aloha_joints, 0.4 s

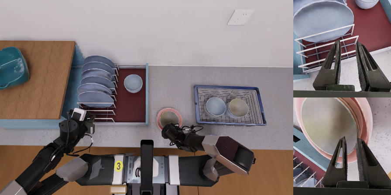R joints 56 92 -33 4 -27 129, 203 -146 89, 51 8 -86, -84 -16 -51, 12. L joints -31 53 -44 20 15 -6, 222 253 271, 80 -24 -55, -29 -96 0, 19. Camera 5 -1 1025, 38 0 -92, 1 -100 1
[-0.539, 0.927, -0.767, 0.341, 0.258, -0.106, 0.22, 0.980, 1.614, -0.579, 0.064, -0.472, 2.255, 0.14]

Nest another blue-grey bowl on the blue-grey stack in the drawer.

[-0.539, 0.927, -0.767, 0.341, 0.258, -0.106, 0.23, 0.952, 1.423, -0.810, 0.508, -0.497, 2.354, 0.23]
